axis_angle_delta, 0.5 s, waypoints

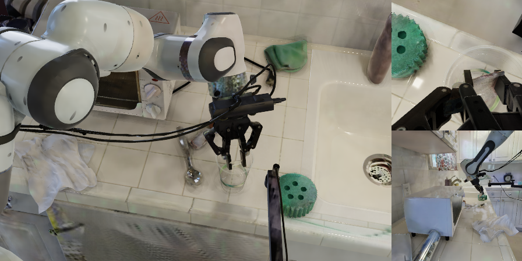R 486 -331 102, -47 -28 -84, -50 86 -1, 31. Camera -229 -458 1151, 58 18 -79, 30 -95 0

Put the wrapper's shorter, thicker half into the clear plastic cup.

position: 0.3 0.2 -0.5; rotation: 0.26 -0.97 0.03 2.3; gripper: 4.6
